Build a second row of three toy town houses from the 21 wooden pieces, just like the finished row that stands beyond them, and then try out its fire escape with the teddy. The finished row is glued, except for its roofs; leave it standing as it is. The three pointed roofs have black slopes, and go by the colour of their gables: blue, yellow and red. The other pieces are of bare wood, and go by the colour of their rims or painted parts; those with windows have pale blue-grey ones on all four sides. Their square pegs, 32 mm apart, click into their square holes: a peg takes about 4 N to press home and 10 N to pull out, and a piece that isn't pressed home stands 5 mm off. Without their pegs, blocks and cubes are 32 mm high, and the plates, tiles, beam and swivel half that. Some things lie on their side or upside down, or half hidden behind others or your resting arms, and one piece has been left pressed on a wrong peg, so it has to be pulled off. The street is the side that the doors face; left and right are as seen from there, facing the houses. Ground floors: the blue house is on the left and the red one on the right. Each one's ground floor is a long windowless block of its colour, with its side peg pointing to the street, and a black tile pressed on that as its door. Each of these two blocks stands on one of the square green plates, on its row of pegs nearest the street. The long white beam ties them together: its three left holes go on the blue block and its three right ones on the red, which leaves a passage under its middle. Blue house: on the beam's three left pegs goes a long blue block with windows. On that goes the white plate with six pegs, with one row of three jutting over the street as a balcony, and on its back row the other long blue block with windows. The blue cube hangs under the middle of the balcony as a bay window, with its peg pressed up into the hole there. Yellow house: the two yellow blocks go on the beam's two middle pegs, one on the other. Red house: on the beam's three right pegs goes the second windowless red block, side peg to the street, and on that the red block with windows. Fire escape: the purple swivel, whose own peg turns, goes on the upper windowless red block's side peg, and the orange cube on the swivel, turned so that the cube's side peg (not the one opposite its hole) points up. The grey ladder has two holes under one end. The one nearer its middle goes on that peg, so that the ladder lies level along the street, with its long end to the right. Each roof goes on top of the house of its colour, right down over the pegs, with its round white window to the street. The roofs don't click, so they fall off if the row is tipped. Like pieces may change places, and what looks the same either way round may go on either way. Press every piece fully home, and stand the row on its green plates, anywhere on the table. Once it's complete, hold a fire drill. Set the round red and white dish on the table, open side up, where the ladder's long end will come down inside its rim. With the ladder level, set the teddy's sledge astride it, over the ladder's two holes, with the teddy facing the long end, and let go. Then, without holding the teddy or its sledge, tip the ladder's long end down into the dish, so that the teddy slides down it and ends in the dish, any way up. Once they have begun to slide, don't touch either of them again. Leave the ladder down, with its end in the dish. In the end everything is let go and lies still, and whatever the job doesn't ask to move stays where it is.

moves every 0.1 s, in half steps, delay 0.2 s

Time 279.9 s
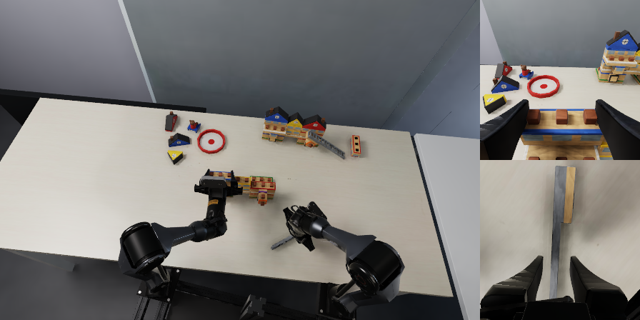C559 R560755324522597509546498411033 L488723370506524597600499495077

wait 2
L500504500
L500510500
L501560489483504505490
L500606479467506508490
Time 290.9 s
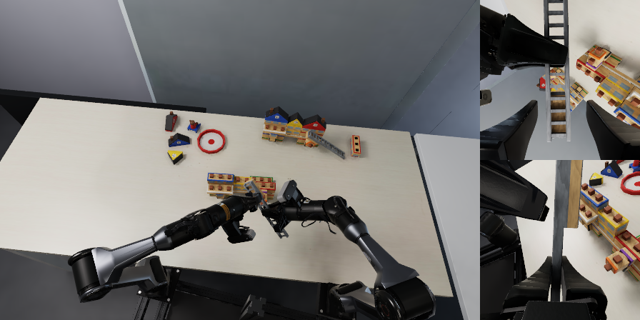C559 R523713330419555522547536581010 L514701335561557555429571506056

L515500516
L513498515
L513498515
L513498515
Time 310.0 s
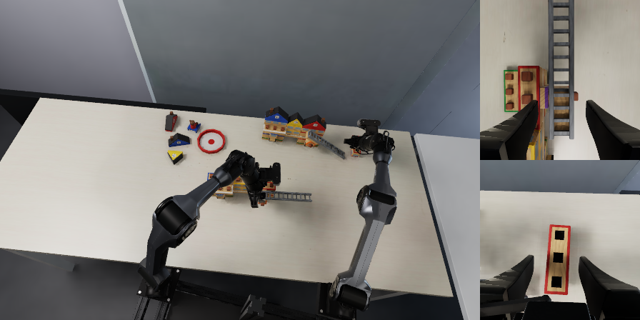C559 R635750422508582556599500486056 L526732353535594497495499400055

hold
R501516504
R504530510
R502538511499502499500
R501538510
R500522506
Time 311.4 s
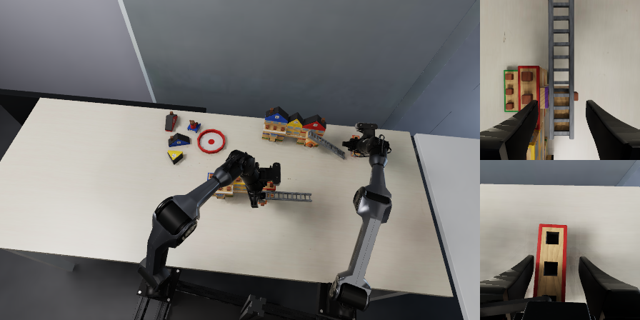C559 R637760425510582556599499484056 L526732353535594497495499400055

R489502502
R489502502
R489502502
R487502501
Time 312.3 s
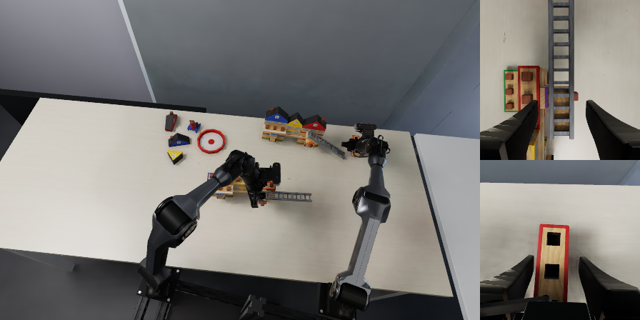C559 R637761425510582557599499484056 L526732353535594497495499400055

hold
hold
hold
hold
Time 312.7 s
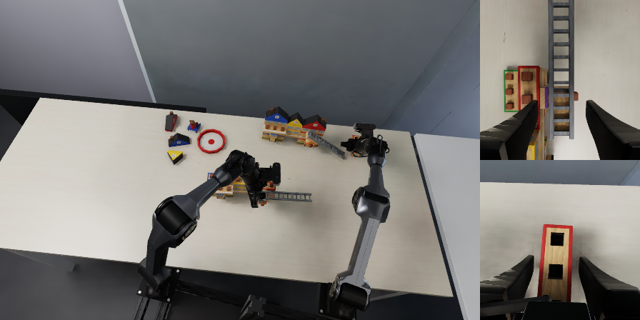C559 R636761425510582556599499485056 L526732353535594497495499400055

hold
R500500500500500500465 L483476505504492496500
R500500500500500500465 L464452511507484493500
R500500500500500500478 L465454512506484495500
R501500499500500500491 L454460517504478496500
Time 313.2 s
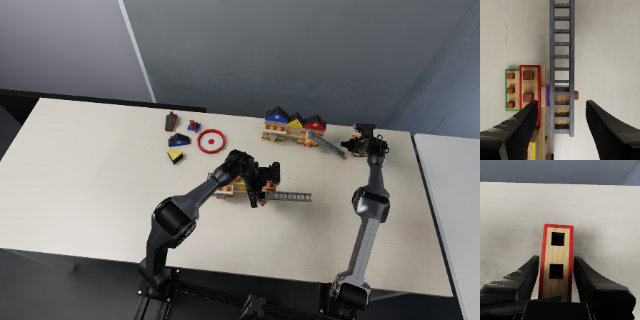C559 R636761425510582556599499485031 L524729354537593500498501400055

R501500499500500500491 L443468521500470497500
R500500500500500500491 L445474519500470497500
R495472494 L439474525500466497500
R488442489501502499490 L436478527499464499500
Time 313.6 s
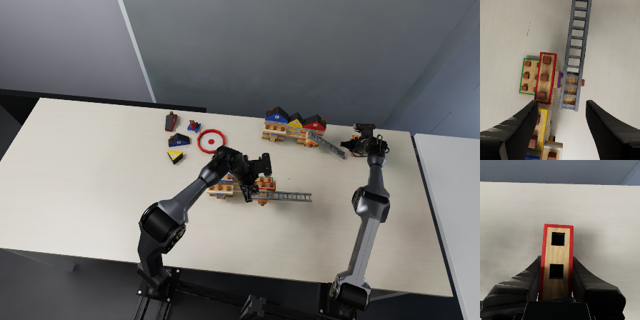C559 R636761425510582556599499485031 L516721357540591508513503401055

R488440489 L446484524499470499500
R477430483506504498490 L453490520497474500500
R462430472504506496490 L461494516497476500500
R448428466504508496490 L459496517497474500500
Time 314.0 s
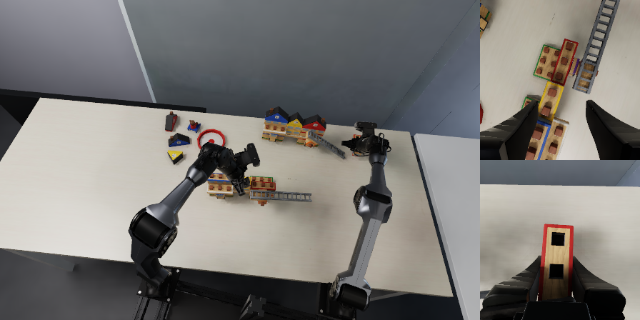C559 R635756423510583555599499484031 L509717361540591514528503404055

R466440482507506496490 L470500511497482500500
R464442481510506496490 L480498499508488503500
R456446472512506495490 L489496488518490508500
R449444460512506495490 L493492483525490510500
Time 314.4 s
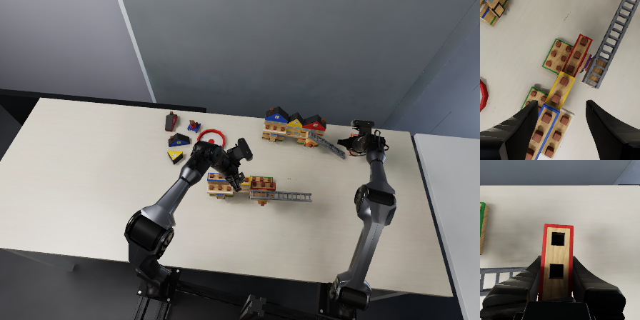C559 R627748418513583554598497481031 L503716364538590519540502408055

R463452476512504495490 L498494486518494508500
R457452479513502497490 L498494486521494506500
R449454470516502497490 L498494483524496506500
R443452460517502498490 L497492479529496506500
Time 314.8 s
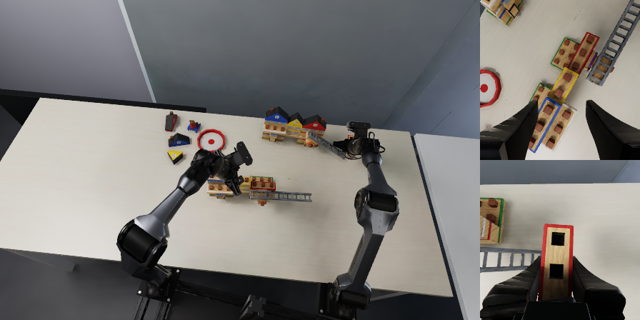C559 R620742412516582555598496478031 L502714362534589531544514411055

R459456475516500497490 L498494486522498504500
R455456476517498498490 L498492486523498501500
R447458470518498500490 L500492484526500499500
R440456459521498503490 L500488479530500498500
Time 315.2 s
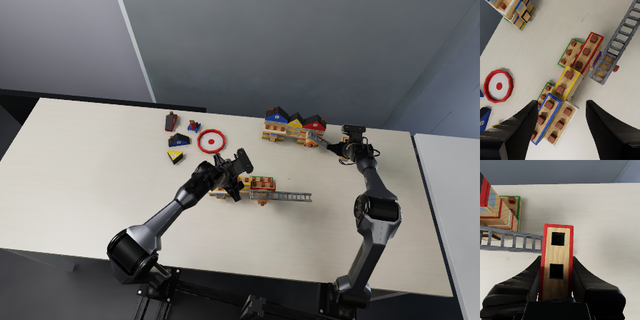C559 R612737405517579559597496477031 L501712359531585543546526415055

R458462473517498501490 L501492486523502499500
R452460473520494501490 L501490486523504496540
R444460467521492503490 L501490483524506494540
R436458458524492506490 L501488477529506490528
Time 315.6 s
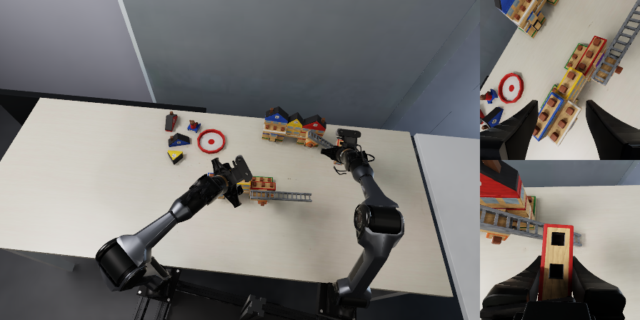C559 R603732398516575565598498478031 L501710356532577555547538420070

R452464473520494504490 L502490485522506494508
R449464473519492507490 L504490483522508491500
R443464465522490510490 L504490480523510490500
R433462455523488511490 L504488475526512487500
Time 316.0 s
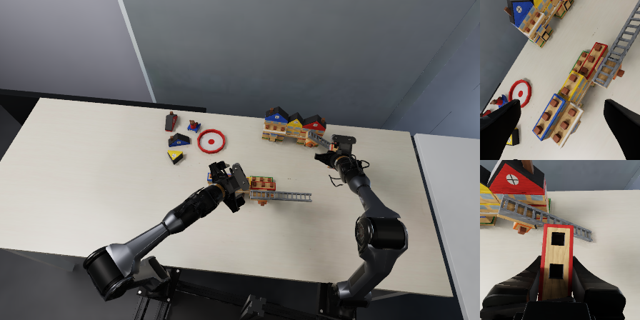C559 R594728392512569571598502481031 L500708354536568564547546425097

R451466469519490510490 L505490482519508491500
R447466470521488511490 L505490482518510490500
R443466465523486511490 L506490479518514487500
R433464455525486516490 L506490473521516484500
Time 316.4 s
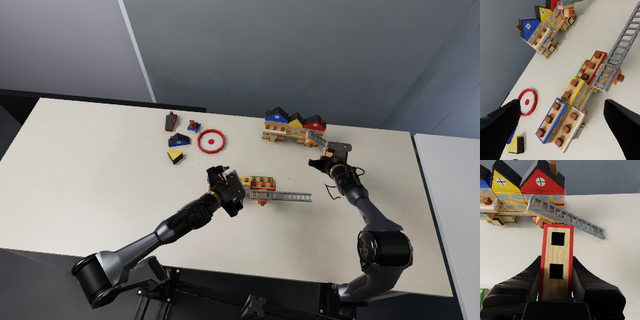C559 R587725386506564576599508486031 L500706351542558569547551428097

R448468468521488511490 L507492478516514488500
R447466467519488513490 L509490476515514487500
R440466462520486514490 L507490472515518487500
R432464453522484518490 L508488466518520484500
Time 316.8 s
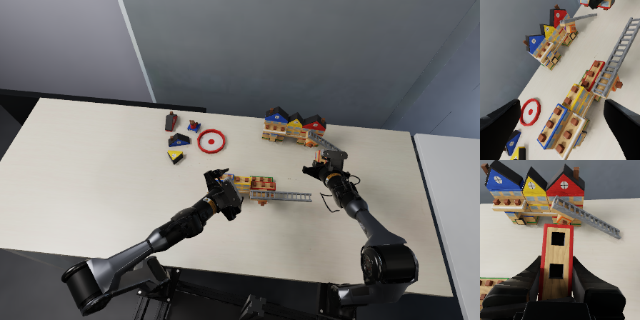C559 R577721379496557582599515495031 L500704348551547572547555431097

R448470468519488515490 L507492475512516489500
R447468467519486518490 L506492473511518488500
R441468461519482518490 L505492469509522486500
R434466452520480522490 L505492463512524484500
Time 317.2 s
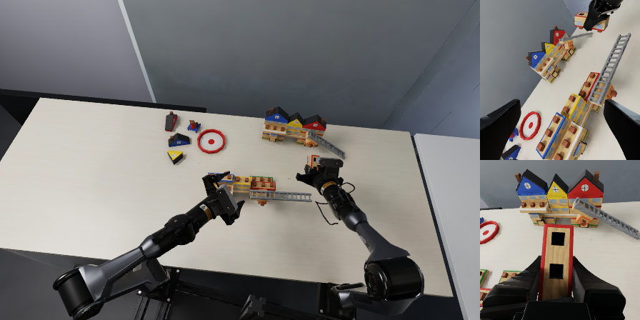C559 R568718373486549586597523503031 L501701344561536570546556431097

R425464449518476524490 L508490458512528484500
R425464446517474525490 L511490455511530485500
R432466451516476524490 L510492457509528486500
R431468449514474525490 L515500457502532493500
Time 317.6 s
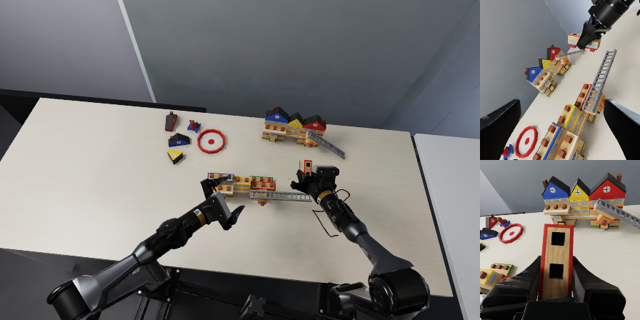C559 R559715366473541587594532513031 L501699339572526565543556430097

R428466449513472526490 L521510457494534500500
R438468454508474525490 L522514462490532504500
R435468451507472526490 L527526476485526508500
R430470445505470527490 L532530491484520509500
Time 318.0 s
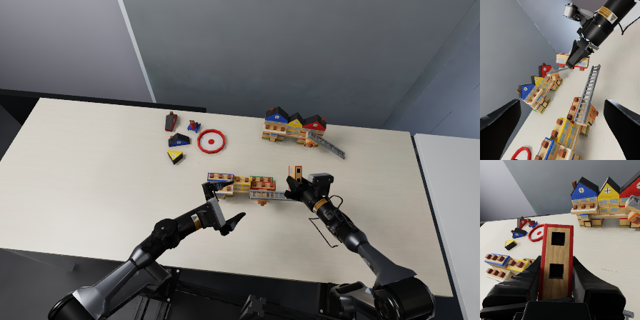C559 R549712359458533584586542527031 L503698333583520552534556425097

R441474451506474524490 L528530499485514510500
R438472448503472524490 L518524503491508508500
R437472447501470526490 L508516503494504505500
R446474454500474521490 L504510502
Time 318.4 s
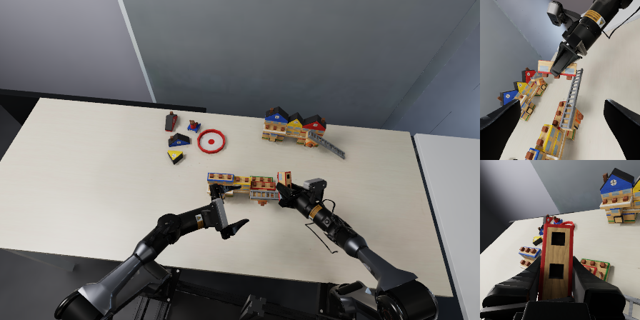C559 R538709351441525577575553540031 L507700330587526541523552418097

R447476456500474521490 L504508502
R453480459499476520490 L503508503
R457482461497478518490 L503510503
R462486467496480514490 L501508501
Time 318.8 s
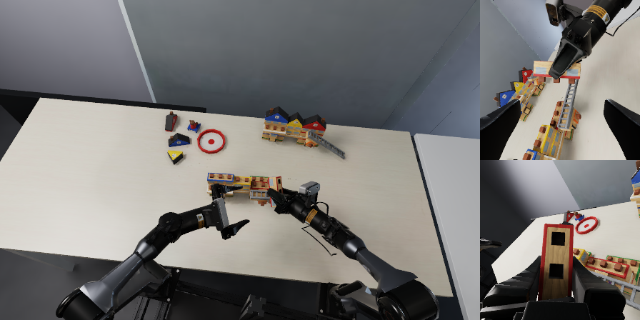C559 R530706345430519569564560548031 L508701330587527540522552418097

R474494477496486511490 L501504501
R478496482497488508490
R480494483497488508490
R480492483497488508490
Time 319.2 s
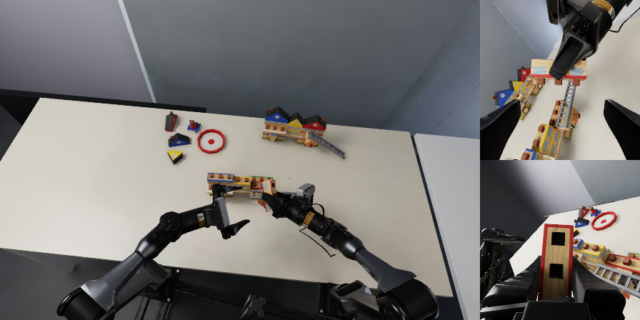C559 R525704341423516562556565552031 L508701330587528540522551417097

R481490485499488508490
R480488486499488508490
R480488486499490508490
R482488489499490508490
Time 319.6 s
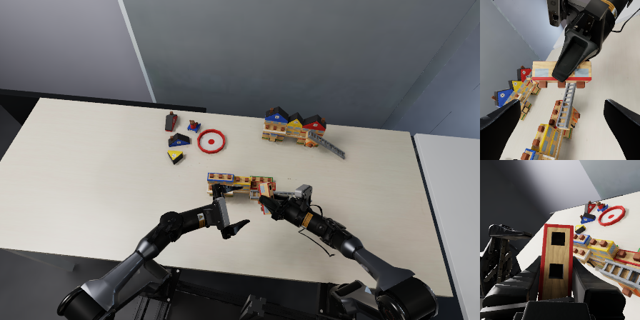C559 R523704339420515558551568552031 L508701330587528540522551417097

R488490492501494507490
R493490495502496506490
R495490497
R496490498
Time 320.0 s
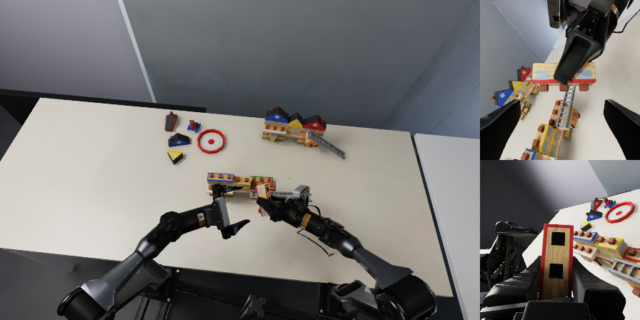C559 R520704337418514555548570554031 L508701330587528540522551417097

R497490500
R497492500
R499494501
hold
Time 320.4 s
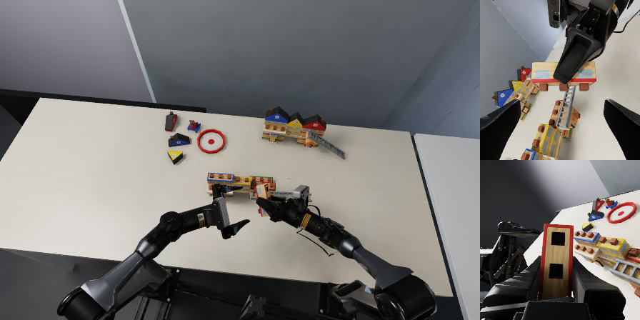C559 R520703337417513554547570554031 L508701330587528540522551417097

hold
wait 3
L515510508
L529518515
L529516517
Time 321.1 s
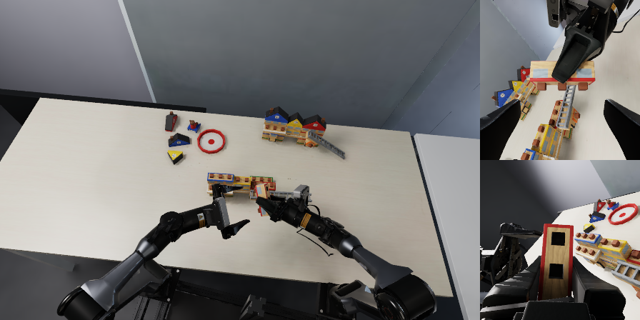C559 R520702337417512554546570555031 L508702330587528540521551417097

L526510520
L522506518
L522504516
L518502511
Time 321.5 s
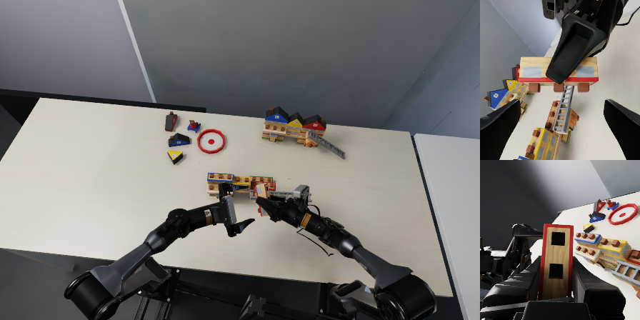C559 R520702337417512554546570555031 L513706333587530539520550416097

L515502511
L514502509
L515504511
L516504510
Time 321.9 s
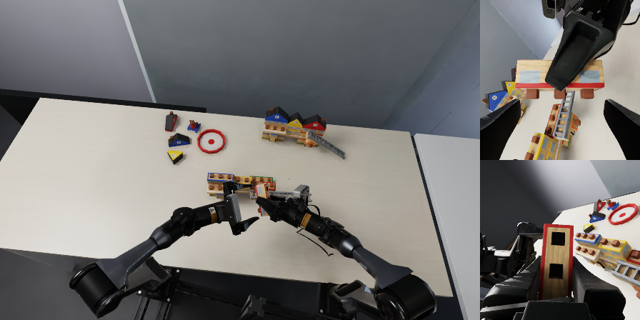C559 R520702337417512554546570555031 L516707335587530539520550416097

L512502508
L505500506
hold
hold
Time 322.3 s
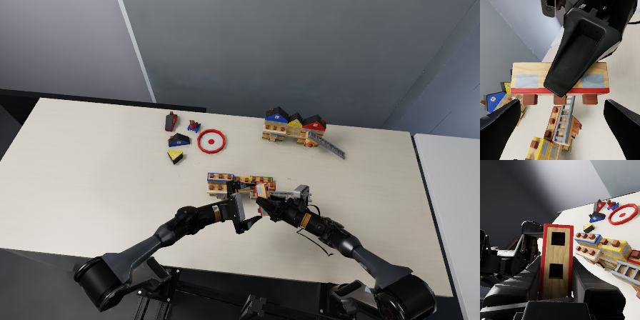C559 R520702337417512554546570555031 L518707336587530539521550416097

hold
L500494500
L499490499501498499500
L500492497
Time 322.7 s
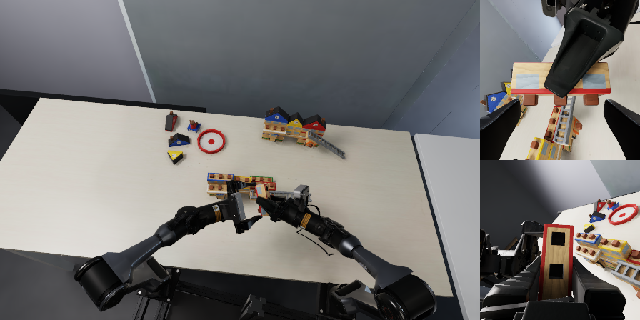C559 R520702337417512554546570555031 L518707336587530540521551416097

L500492497
L499492499
L499492499
L499492499
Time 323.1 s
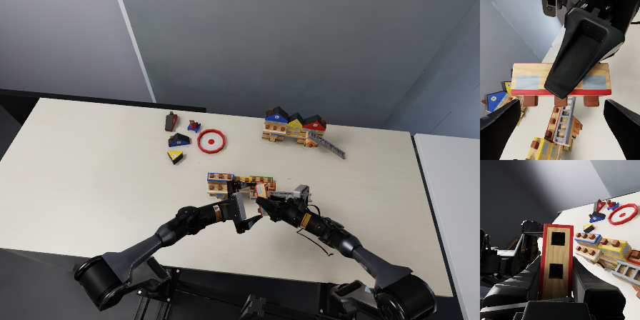C559 R520702337417512554546570555031 L518707336587530540521551416097

L499492499
L499494499501500499469
L499494499501500499469
L499496499501500499482
L499498499501500499490
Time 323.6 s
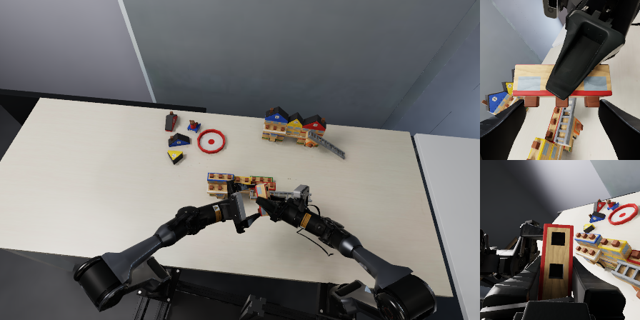C559 R520702337417512554546570555031 L518707336587530540521551417077

L499498499500500500490
L500500497499500499490
hold
hold
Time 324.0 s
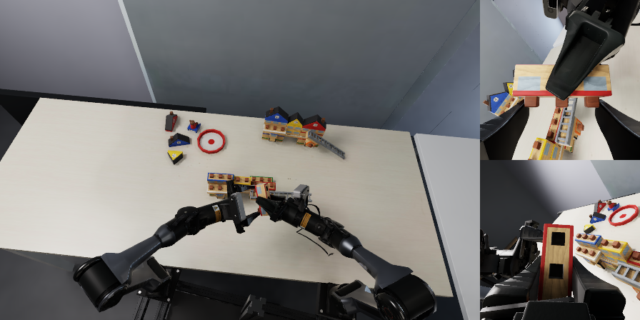C559 R520702337417512554546569556031 L518706336587529541522551417077

hold
hold
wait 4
R500502500499500499526
R500502500499500499526
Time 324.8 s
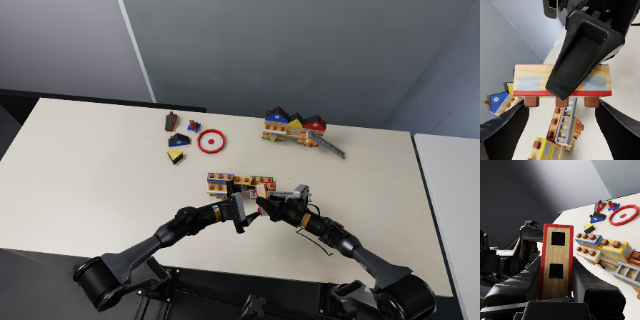C559 R520702337417512554546569556031 L518706336587529541522551417077

R510500494500500500517
R521500487
R535498477
R544492469
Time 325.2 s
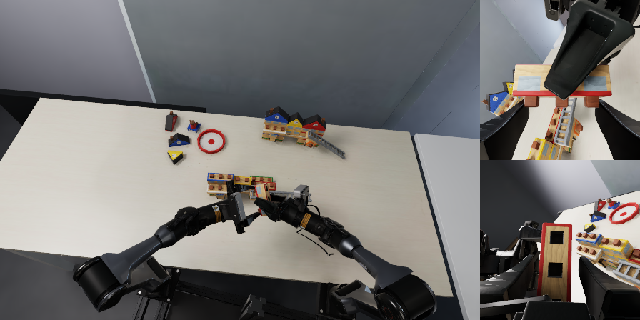C559 R520703337417512554546571554056 L518706336587529541523550416077

R555488459
R562488453503498497500
R565490459512508495500 L502502509515500511490
R563492466520520493500 L507504517527500521490
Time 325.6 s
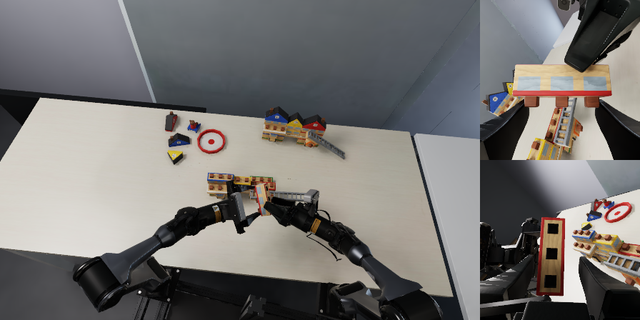C559 R528702333418512555546571553056 L518706336587529541522550416077

R558494484526530487500 L511504525538500531490
R555496502529534485500 L512506532540498534490
R557500519527538479500 L512510532539498535490
R555502523527538476500 L511512533540500536490
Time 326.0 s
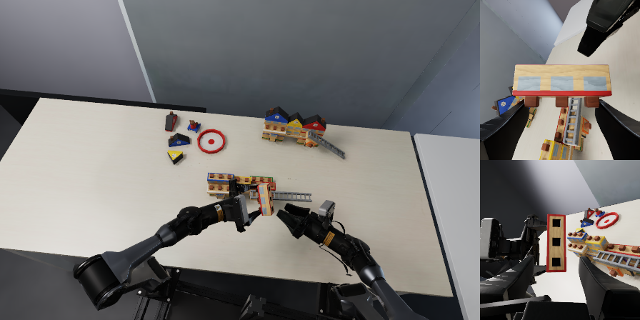C559 R537700327423509564554564555056 L520706337585531543516563424077

R556502528523538472500 L511510533537498536490
R555504529519538470500 L511510533537498536490
R555504535512536465500 L511510533535498536490
R554506537505536463500 L511510533533498537490
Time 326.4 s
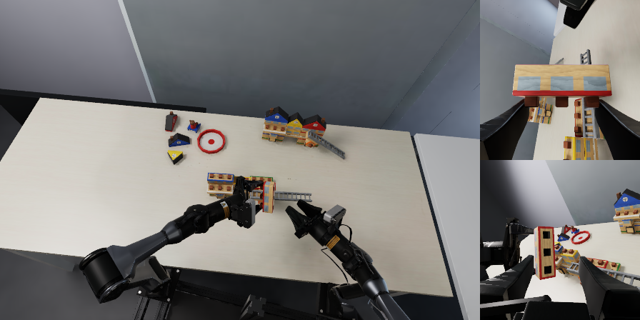C559 R547700331441508580573547549056 L522707342578537550499581442077

R554504540499534463500 L511512533533498537490
R553500541494532463500 L509512532534500539490
R550498541487528464500 L509512532537500542490
R547500541481524463500 L509510532536500543490
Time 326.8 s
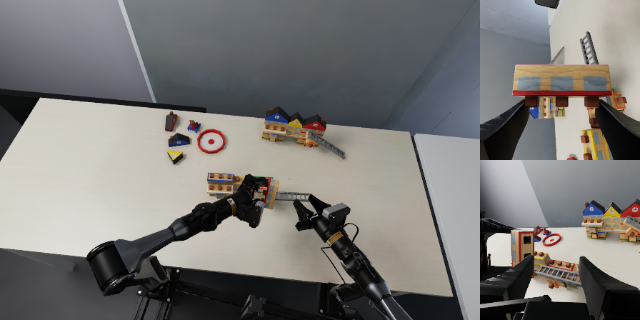C559 R556702338460518590589531534056 L523708346571542556482588456077

R546500540477522465500 L509510535533500543490
R544508541471520464500 L508510533534502545490
R546512542467518468500 L507512532530500543490
R547512544462516469500 L507512532528500544490
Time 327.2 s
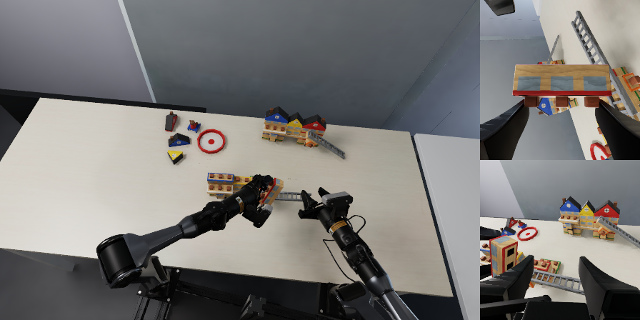C559 R562701344475534590596518520056 L525709350563546563461588474077

R546512542458512476500 L507512532527500546490
R543512539456508480500 L505512533525500547490
R541512541454500487500 L505514533525500547490
R539510541454496496500 L504514531524500548490
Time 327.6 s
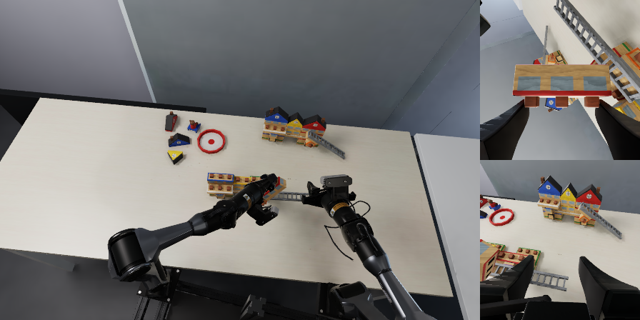C559 R569702351488556582599507509056 L527711354553550568441580488077

R534510539457488503500 L504514531524500548490
R530508534460482509500 L502514530522500550490
R519506521474486507500 L502516530520500549490
R509502508486490505500 L502516530518498551490
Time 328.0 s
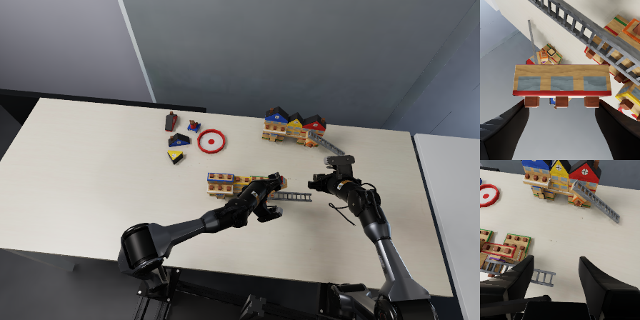C559 R575705358487573567599509510056 L529712357544552573425566497077

R503500500496496501500 L501518528517498552490
R504496499 L498520528517498552490
R503496500 L498522528514498552490
R503496500 L498524528512498553490
